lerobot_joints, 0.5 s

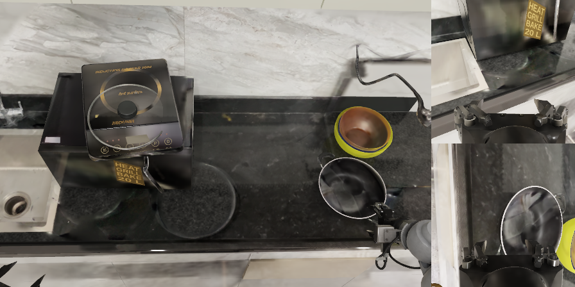R joints -31 -24 -10 102 20 5 -47, 436 -535 124, 52 3 -86, 86 -1 52, 68. L joints 136 -50 -110 -123 -55 31 48, 304 437 117, 75 -32 -58, -40 -92 -1, 88. Camera 3 -1 1250, 53 -6 -85, -3 -100 5
{"right_j1.pos": -30.7, "right_j2.pos": -24.3, "right_j3.pos": -9.9, "right_j4.pos": 101.8, "right_j5.pos": 19.8, "right_j6.pos": 4.9, "right_j7.pos": -47.5, "right_grip.pos": 77, "left_j1.pos": 135.5, "left_j2.pos": -49.8, "left_j3.pos": -109.7, "left_j4.pos": -123.4, "left_j5.pos": -54.9, "left_j6.pos": 31.3, "left_j7.pos": 48.0, "left_grip.pos": 100}

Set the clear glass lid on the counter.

{"right_j1.pos": -29.8, "right_j2.pos": -25.9, "right_j3.pos": -6.6, "right_j4.pos": 100.8, "right_j5.pos": 21.9, "right_j6.pos": 5.6, "right_j7.pos": -51.1, "right_grip.pos": 100, "left_j1.pos": 135.5, "left_j2.pos": -49.8, "left_j3.pos": -109.7, "left_j4.pos": -123.4, "left_j5.pos": -54.9, "left_j6.pos": 31.3, "left_j7.pos": 48.0, "left_grip.pos": 100}
